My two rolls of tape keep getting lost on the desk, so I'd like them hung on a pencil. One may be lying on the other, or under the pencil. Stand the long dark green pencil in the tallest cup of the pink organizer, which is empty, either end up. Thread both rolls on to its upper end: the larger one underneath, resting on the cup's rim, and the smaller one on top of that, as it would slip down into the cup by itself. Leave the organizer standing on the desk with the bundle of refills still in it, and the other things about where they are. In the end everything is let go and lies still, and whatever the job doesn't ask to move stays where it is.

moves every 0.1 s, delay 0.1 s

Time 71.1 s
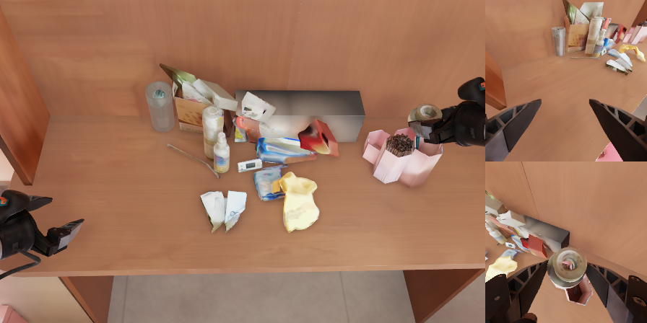C554 R596664399462564566587500549059e615627278 L426691359545558568583500445079e423676245

R500502514
R499505511
R499509505
R498511501
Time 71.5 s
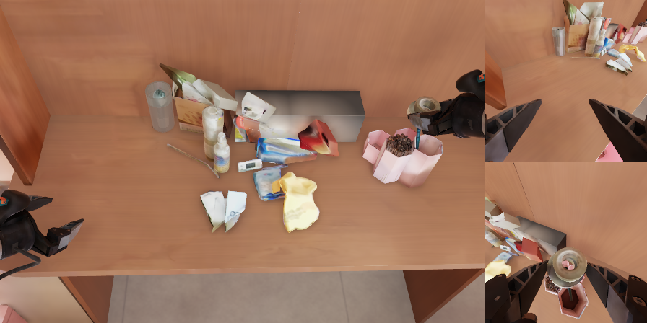C554 R597665403461564567587501550059e612629282 L426691359545558568583500445079e423676245

R499513498
R500515497
R502515496
R505514494
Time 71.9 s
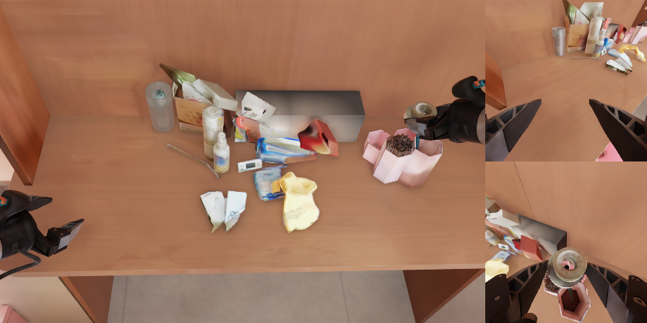C554 R597670403461563567587501550059e612630282 L426691359545558568583500445079e423676245

R509513492
R512513491
R513512491
R513511491
